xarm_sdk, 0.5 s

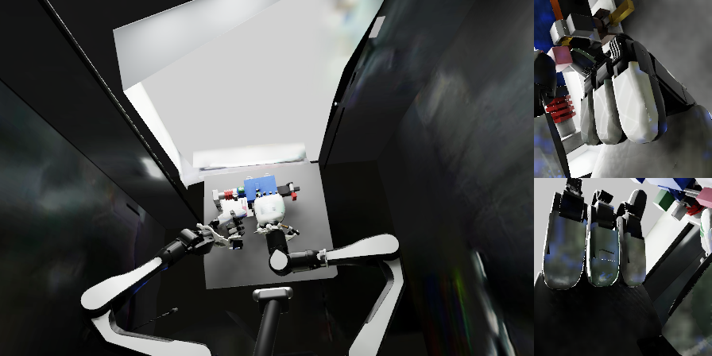R 439 30 164, 30 66 -69, -93 3 -37, 77, tips 44 121 73, 49 19 82, 23 78 2, 36 76 -13, 48 75 -28. L 440 98 134, 87 -50 2, -3 -10 -99, 12, tips 30 -95 63, 34 -60 68, 9 -85 -1, 27 -83 -16, 40 -82 -29. Camera 74 8 1189, 43 0 -90, -4 -100 -2
right.set_servo_cartesian([438.9, 30.3, 163.8, -151.7, 38.0, -73.4])
right.set_gripper_position(684)
right.move_thumb(44.0, 120.6, 73.1)
right.move_index(49.2, 19.4, 82.3)
right.move_middle(22.7, 77.7, 1.7)
right.move_ring(36.1, 75.7, -13.4)
right.move_little(48.3, 74.7, -28.5)
left.set_servo_cartesian([440.0, 98.3, 134.3, -88.8, -5.8, -120.2])
left.set_gripper_position(104)
left.move_thumb(29.6, -94.5, 62.9)
left.move_index(33.9, -59.8, 67.7)
left.move_middle(9.4, -85.1, -1.2)
left.move_ring(26.6, -82.7, -16.3)
left.move_little(39.6, -81.6, -28.6)

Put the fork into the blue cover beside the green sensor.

right.set_servo_cartesian([438.9, 30.5, 163.8, -151.7, 38.0, -73.4])
right.set_gripper_position(732)
right.move_thumb(44.2, 119.8, 73.1)
right.move_little(48.4, 74.8, -28.4)
left.set_servo_cartesian([449.4, 98.6, 134.9, -88.2, -5.0, -118.6])
left.set_gripper_position(0)
left.move_thumb(29.6, -94.6, 62.9)
